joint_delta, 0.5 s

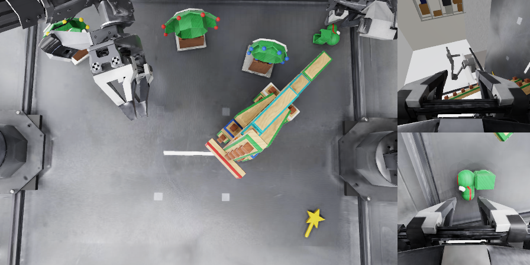R joints -79 14 24 10 55 -171, 344 -364 30, -9 14 -99, 7 99 13, 39. L joints 40 17 9 -69 106 -140, 68 91 248, -94 -27 -19, 23 -10 -97, 52. Camera -7 -11 712, 9 -1 -100, 2 -100 1

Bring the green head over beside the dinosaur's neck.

R504512504503496499498 L500500500500500500501
